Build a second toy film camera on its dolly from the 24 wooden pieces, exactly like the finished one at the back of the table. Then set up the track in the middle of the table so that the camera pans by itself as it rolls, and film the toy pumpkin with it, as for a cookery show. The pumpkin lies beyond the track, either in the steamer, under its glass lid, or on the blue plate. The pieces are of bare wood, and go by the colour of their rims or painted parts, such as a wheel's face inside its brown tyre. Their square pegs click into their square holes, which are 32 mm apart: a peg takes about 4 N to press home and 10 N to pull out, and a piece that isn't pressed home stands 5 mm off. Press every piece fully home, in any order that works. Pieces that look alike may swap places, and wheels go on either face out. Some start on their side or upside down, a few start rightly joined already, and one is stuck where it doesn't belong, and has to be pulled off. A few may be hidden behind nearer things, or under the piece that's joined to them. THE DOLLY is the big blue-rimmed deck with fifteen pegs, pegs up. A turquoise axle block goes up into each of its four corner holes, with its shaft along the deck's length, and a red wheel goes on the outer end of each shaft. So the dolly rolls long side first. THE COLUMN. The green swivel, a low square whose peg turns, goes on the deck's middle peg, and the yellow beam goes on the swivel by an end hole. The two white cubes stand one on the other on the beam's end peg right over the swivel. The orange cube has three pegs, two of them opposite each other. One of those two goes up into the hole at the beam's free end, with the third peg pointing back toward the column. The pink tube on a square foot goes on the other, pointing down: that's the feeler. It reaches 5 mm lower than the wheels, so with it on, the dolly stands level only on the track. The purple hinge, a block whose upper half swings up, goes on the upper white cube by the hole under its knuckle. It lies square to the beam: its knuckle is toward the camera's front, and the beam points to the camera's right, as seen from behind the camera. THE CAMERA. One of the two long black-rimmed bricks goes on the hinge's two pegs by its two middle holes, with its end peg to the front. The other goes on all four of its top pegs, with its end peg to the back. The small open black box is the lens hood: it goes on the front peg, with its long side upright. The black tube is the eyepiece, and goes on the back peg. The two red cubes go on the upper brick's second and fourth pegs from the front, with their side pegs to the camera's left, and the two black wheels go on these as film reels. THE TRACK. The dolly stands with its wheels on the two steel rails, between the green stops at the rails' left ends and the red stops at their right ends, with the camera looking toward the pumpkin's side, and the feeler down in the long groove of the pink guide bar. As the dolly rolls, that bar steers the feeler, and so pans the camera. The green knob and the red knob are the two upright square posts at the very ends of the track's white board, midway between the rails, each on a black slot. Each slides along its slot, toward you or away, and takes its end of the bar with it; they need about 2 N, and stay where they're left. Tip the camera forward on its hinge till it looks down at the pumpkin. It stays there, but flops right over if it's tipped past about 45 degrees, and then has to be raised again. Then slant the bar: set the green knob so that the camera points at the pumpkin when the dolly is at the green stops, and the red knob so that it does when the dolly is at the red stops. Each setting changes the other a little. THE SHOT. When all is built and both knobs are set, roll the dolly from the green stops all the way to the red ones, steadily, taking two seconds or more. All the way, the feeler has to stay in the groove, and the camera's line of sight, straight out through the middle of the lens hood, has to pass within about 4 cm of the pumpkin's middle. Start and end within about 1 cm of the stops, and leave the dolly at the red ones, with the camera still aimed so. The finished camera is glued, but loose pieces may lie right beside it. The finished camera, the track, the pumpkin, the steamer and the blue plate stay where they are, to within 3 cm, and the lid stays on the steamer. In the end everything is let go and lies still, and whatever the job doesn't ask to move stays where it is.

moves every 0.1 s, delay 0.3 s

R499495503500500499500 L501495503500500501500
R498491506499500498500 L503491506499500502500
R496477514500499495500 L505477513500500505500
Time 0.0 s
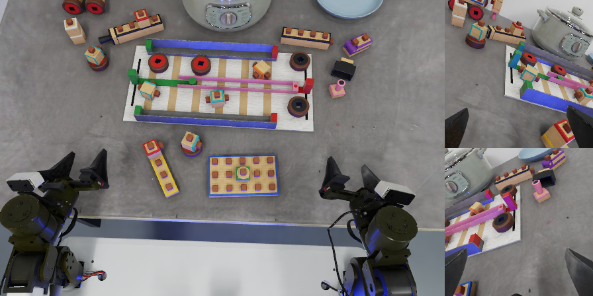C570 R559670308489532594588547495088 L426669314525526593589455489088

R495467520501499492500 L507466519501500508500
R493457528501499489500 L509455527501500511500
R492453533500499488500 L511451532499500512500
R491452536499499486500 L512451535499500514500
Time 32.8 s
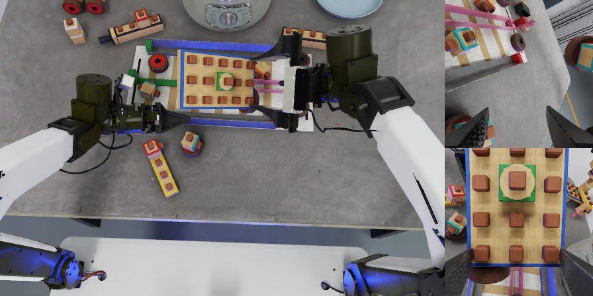C570 R509638336420550532504451587077 L477666330590540518544417467050

L497504500481491505500
L497505500481491505500
L497506500480491505500
L497505500480490506500
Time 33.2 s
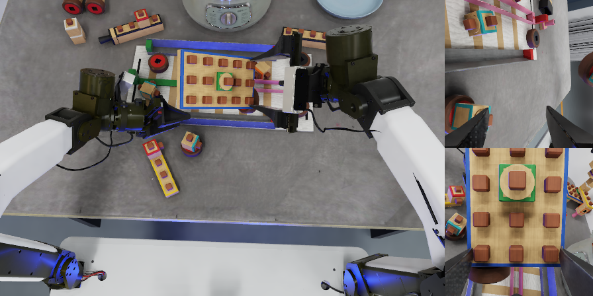C570 R509638335420550532504451587077 L476667330585550516551414493050

L496506499480490506500
L496506499480490506500
L496506499481490507500
L496506499481490507500
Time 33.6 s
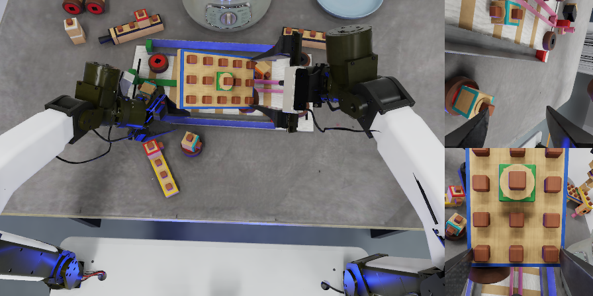C570 R509638336420550532504451587077 L475668330580559512556420520050

L496506499481490507500
L496507498481489508500
L496506498481489509500
L496506498481489509500
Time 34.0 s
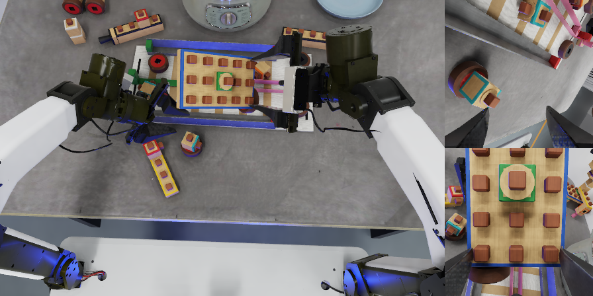C570 R509638336420550532504451587077 L475669330573568506558432545050

L495507498482489509500
L495507497482489509500
L495506498482489510500
L495506497482489511500
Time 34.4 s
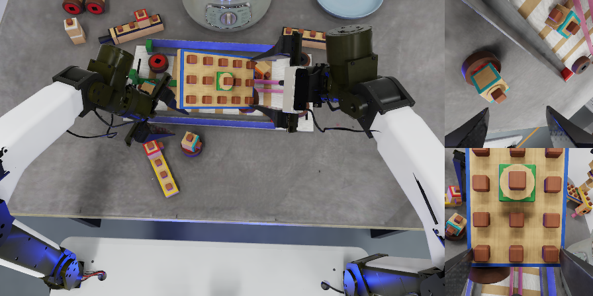C570 R509638336420550532504451587077 L474670329566575499557451566050

L494507497482489511500
L494507496482489511500
L496509496484490511500
L498511495486491510500
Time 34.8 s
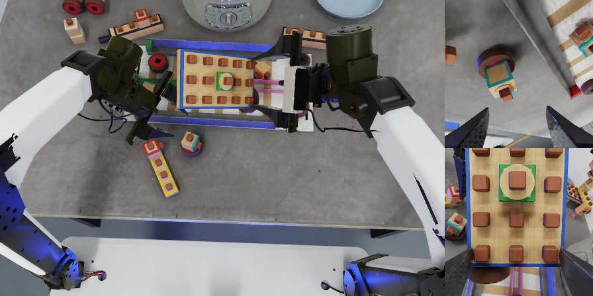C570 R509638336420550532504451587077 L473671329557582491552473581050

L499511495490493508500
L499511496493496506500
L500510497496497504500
L499508498497498503500
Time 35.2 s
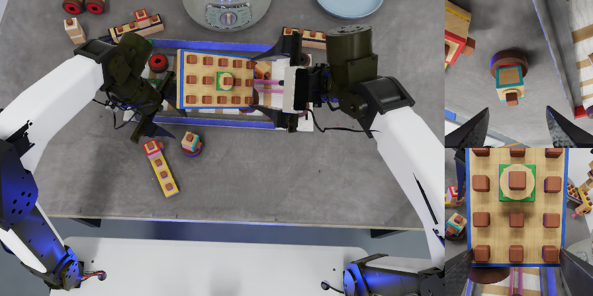C570 R509638336420550532504451587077 L473673329549585483544493590050

L499508498498499503500
L500509498
L499508498
L498506498
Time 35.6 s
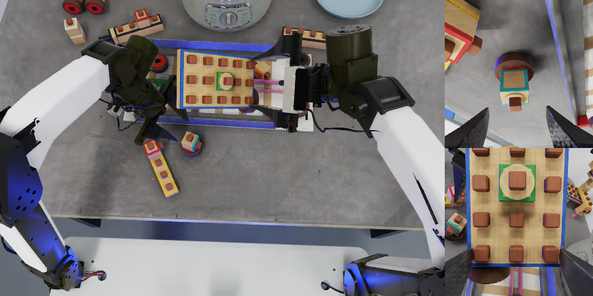C570 R509638336420550532504451587077 L474675328547586481541498591050

L497505499
L497505498
L497505498
L497505498
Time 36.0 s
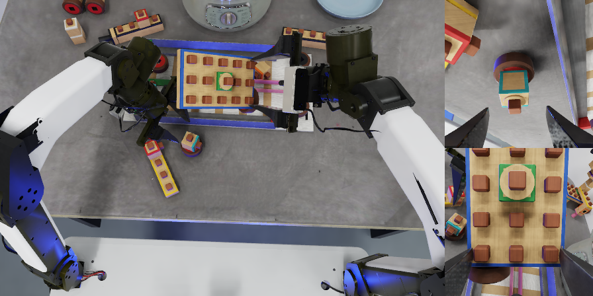C570 R509638336420550532504451587077 L475676327547586481541498591050

L497505499
L497505499
L497504499
L498503498
L498503499
L498503499
L498502499
L498502499
L498502499
L498502499
L498502499
L498502500
L498502499
L499502499
L499502500
L498502499
L498502499
L499502499
L499502499
L500504499
L501507498
L504514496
L506518496
L508519497
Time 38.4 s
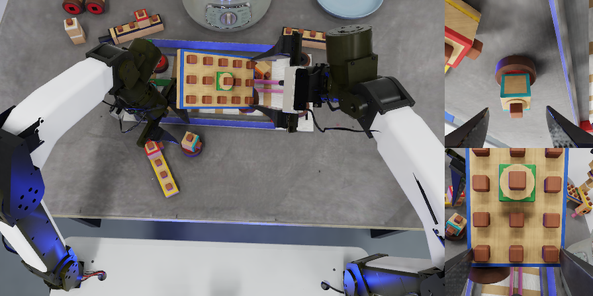C570 R509638336420550532504451587077 L474677327546587481541499591050

L508518497
L506515498
L504513499
L502508500
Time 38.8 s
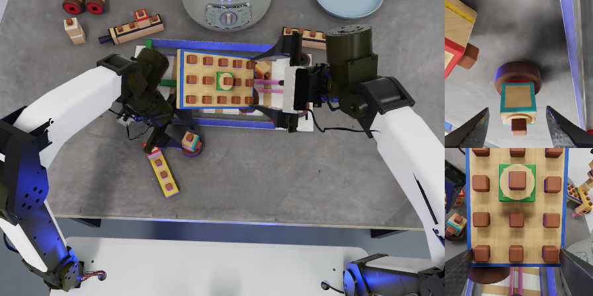C570 R509638336420550532504451587077 L477683325545587480541499591050

L501505499
L500503499
L499503499
L498502499499499502460
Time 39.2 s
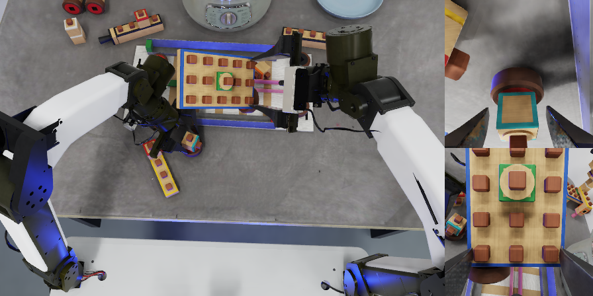C570 R509638336420550532504451587077 L479687325546587480541499591050

L498502499499500502460
L499502499499500501465
L499502500500500501471
L499502500500500501471
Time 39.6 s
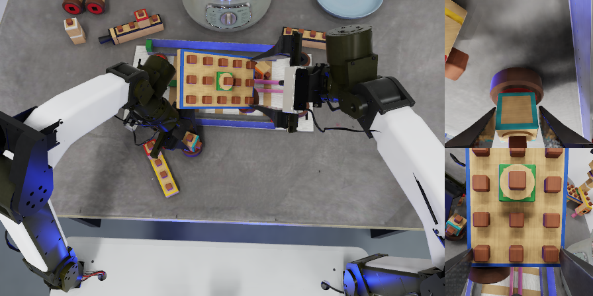C570 R509638336420550532504451587077 L479687325545587481541499591034

L499502499499500501471
L499499499
L499495499
L499488499
L499482499
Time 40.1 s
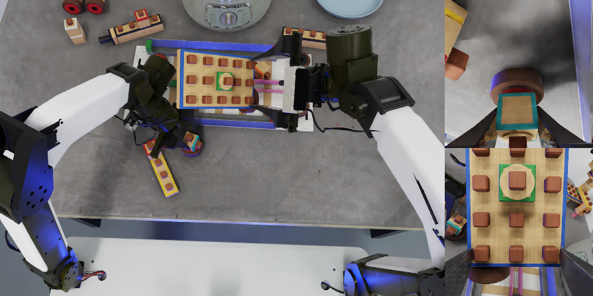C570 R509638336420550532504451587077 L479687325545587481541499591031

L500477499
L500475499
L499484498
L498494498
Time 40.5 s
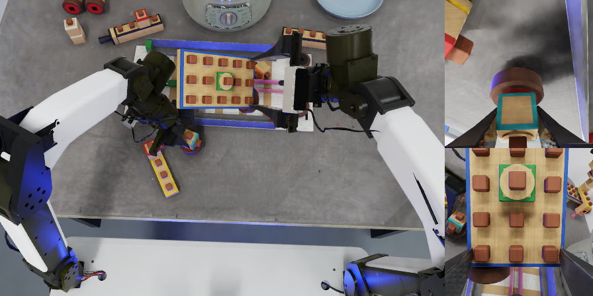C570 R509638336420550532504451587077 L479683325545587480541500591031

L499499499
hold
hold
hold
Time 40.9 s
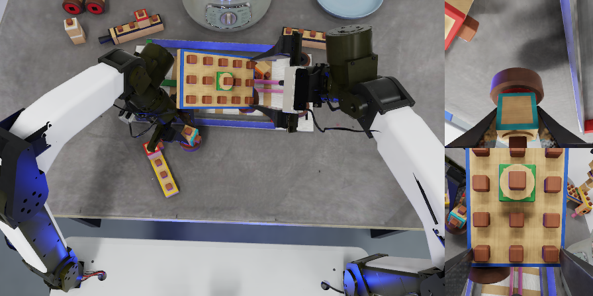C570 R509638336420550532504451587077 L479678325545587480541500591031

hold
R499503498500500502490 L496497503501500499490
R497505497500499504490 L493495506
R494509493499498508490 L487488513503499496490
R490511490499497511490 L484483519505498493490
R488513488499497514490 L482478523507498490490
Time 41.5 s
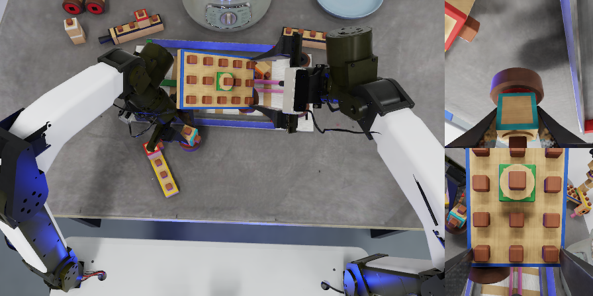C570 R508638335419549533505450587077 L478677325545587480540500591031

R487513487499496516490 L484474523509499489490
R490507491499497512490 L490480516507500492490
R490506491500497512490 L497481512508499490490
R488512489499497514490 L502480511509498487490
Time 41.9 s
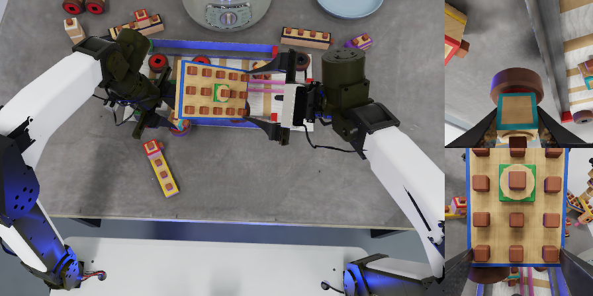C570 R505644332413539530509453588077 L472672333552584488536491593031

R488516487498497515490 L512480507511497485490
R489512489499497515490 L522484501511497485490
R491507492500498513490 L527488496509498487490
R493505493500499510490 L524490497507498490490
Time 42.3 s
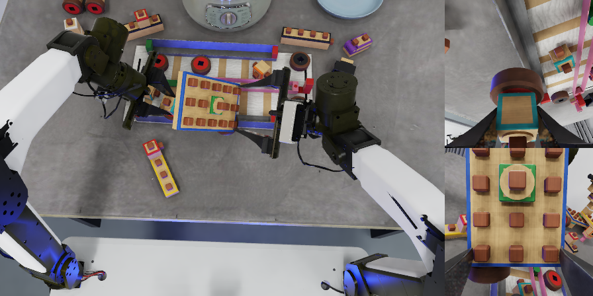C570 R501650328407525527514456589077 L470665338563577497531478592031

R495505495500499507490 L519492498505498493490
R496504497500499505490 L514493499504499495490
R497505497500500504490 L512494499503499496490
R498505497499500504490 L510495498502499497490
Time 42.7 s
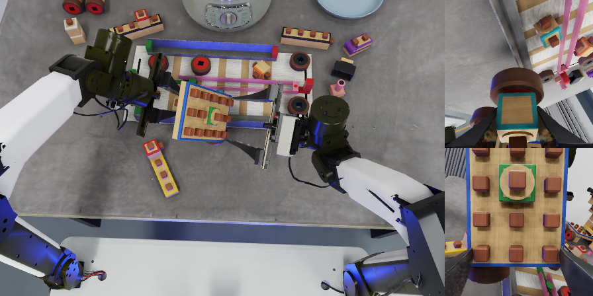C570 R498653325404511524518458589077 L478662336573568506524466591031

R498505498499501503490 L509496498
R499505498499501503490 L508496499
R499505499 L507497500503500499490
R499506500499502502490 L507497499503500499490
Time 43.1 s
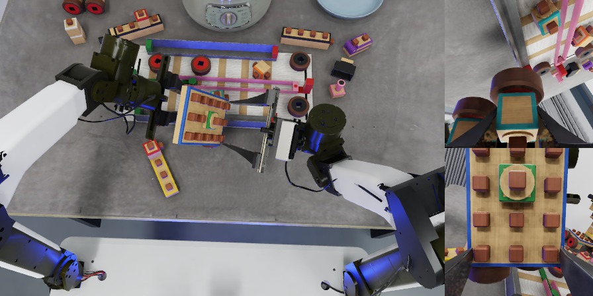C570 R496655323403505522518459589077 L483660334575566508522464591031

R499506500499501503490 L506496500
R500505501 L504497500
R501502501 L502497501
R501502501 L501497502
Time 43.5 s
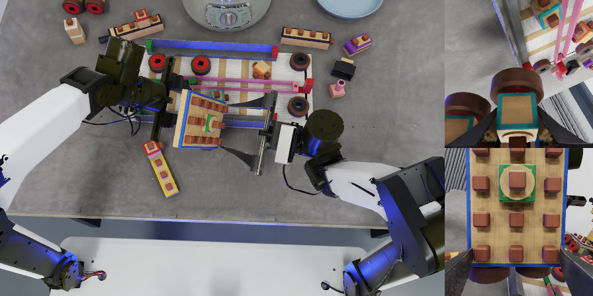C570 R495656322402502521519460590077 L485660333575566508522464591031

R501503501 L501498501
R501503501 L501498501
R501504501 L501497502
R502504501 L501497501
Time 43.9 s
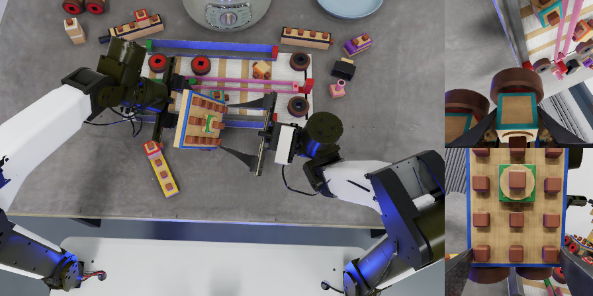C570 R495656322402500521519460590077 L486660333575566509521463591031

R501503501 L501498501
R501504502 L501498501
R501503502 L501498501
R501503502 L501497501
R501503502 L501497501
R501503502 L501498501
R501503502
R501503502
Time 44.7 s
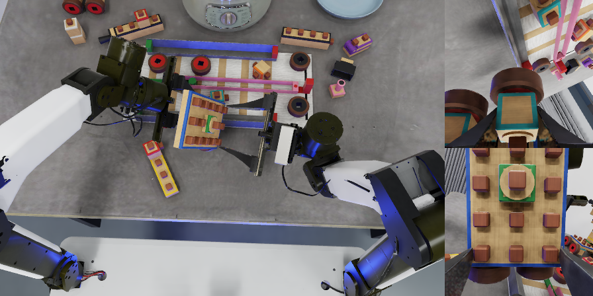C570 R495656322402500521519460590077 L486660333575565509521463590031

R501503501
R501503501
R501502501
R501502501
R501502501
R501502501
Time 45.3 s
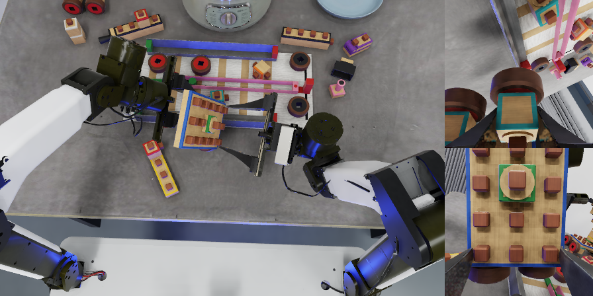C570 R495656322402500521520460590077 L486659334575565509521462590031

R501502501
R501502501
hold
hold
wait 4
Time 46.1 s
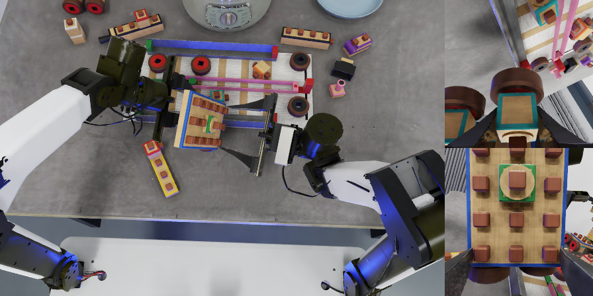C570 R495657322402501522520461590077 L486659334576565510521462590031

L500499499
L500497499501500499490
L502496499
L503496499501499499490
L503497499
L503498500
hold
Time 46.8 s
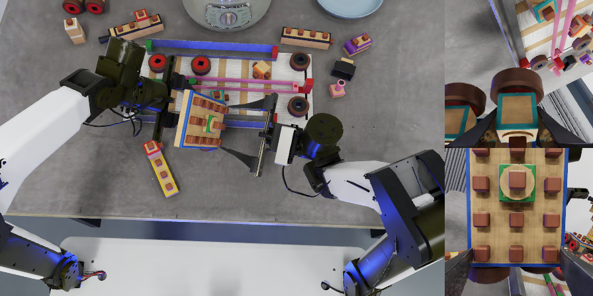C570 R495657322403501522520461590077 L486658333576564510521461589031

hold
L499501502
L499501502
hold
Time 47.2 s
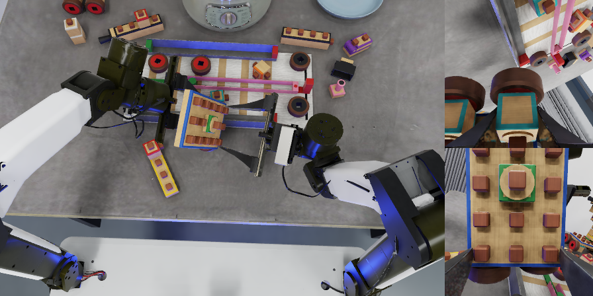C570 R495657322403501522520461590077 L487657332577563510521460589031

hold
hold
hold
L501500501500499500490
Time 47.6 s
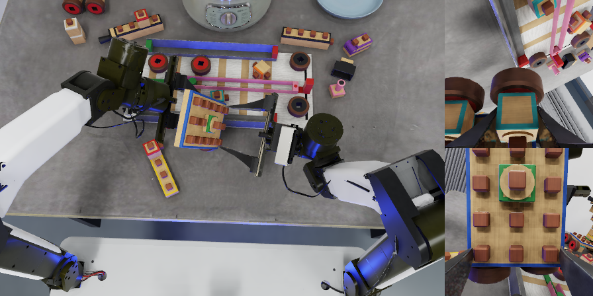C570 R495657322403501522520461590077 L487658333576564511520460589031

hold
hold
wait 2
L501501499
L502501499
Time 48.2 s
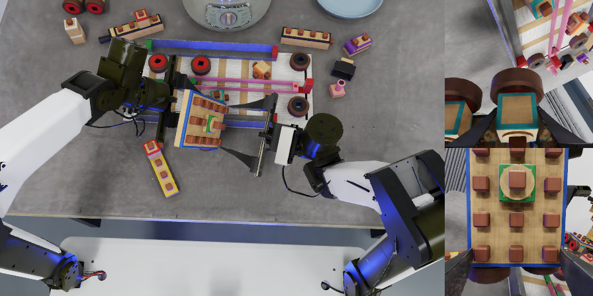C570 R495657322403501522520461590077 L487658333576564512519460590031

L503500499499501500490
L503499499
L503498499
L503497499
L503497499
L503497499
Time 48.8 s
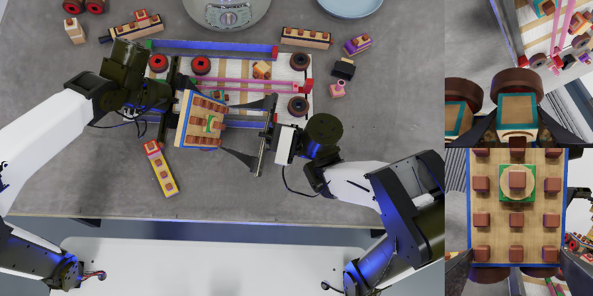C570 R495657322403501522520461590077 L488658333576564511520461590031

L502498499
L502498499
L502498498
L502499497
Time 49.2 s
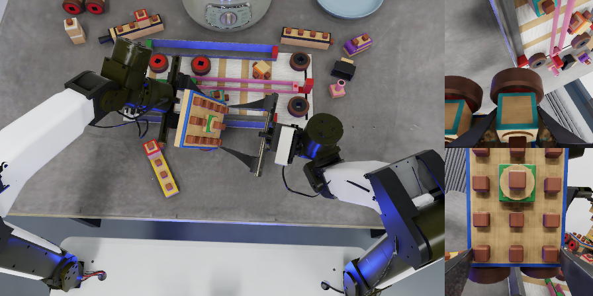C570 R495657322403501522520461590077 L489658333576564512520461590031

L501498497
L501496496
L501495497
L501495499
L502495500
L503496502
L503497502
L503499501
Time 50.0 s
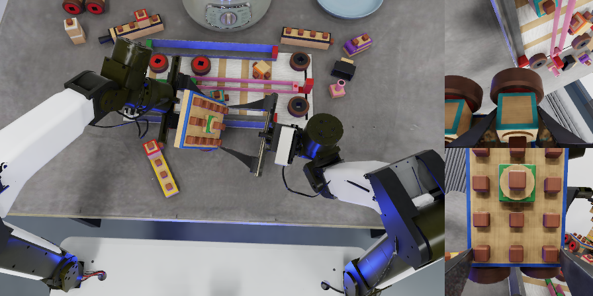C570 R495656322402500522520460590077 L489658333575565511520461590031

L503499500
L502499499
L501498497
L500497497
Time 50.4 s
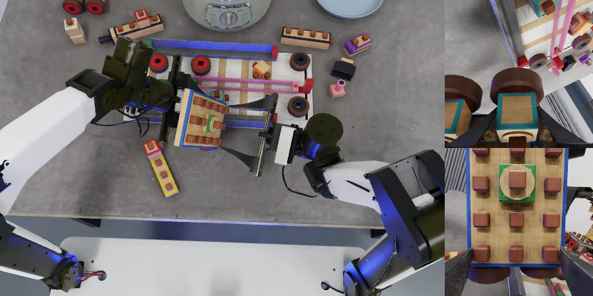C570 R495657322403501523521461590077 L489658333575565511520462590031

R499499499 L502495496501502498490
L504495496500503498490
R499500499 L507493495500504497490
R498501499499500499490 L508492494500504497490
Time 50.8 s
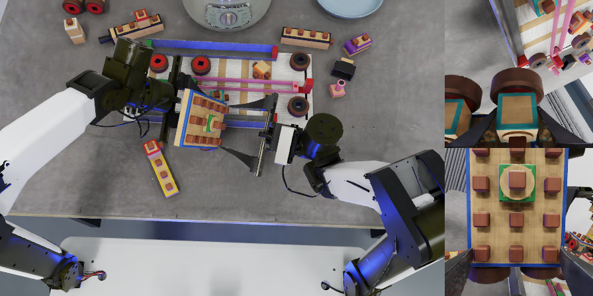C570 R495657322403501523520461590077 L489658333576564511520461590031

L508492495500504496490
R498502499 L510491494500504496490
R498502499499499500490 L512489492501505495490
R498502499 L512489492501506494490
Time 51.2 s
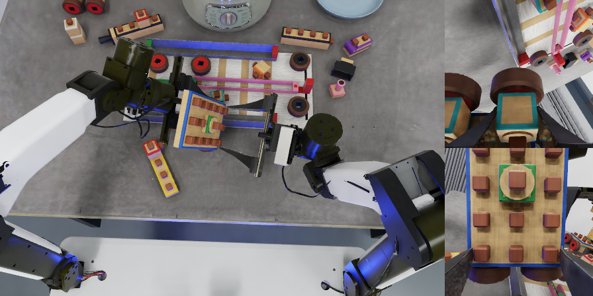C570 R495657322402501522520461590077 L490658332576564510521461590031

R497502498 L514487491500506493490
R497503498498499499490 L516486489500507493490
R497503497 L516486488500508492490
R497504497497498499490 L516485488500508492490
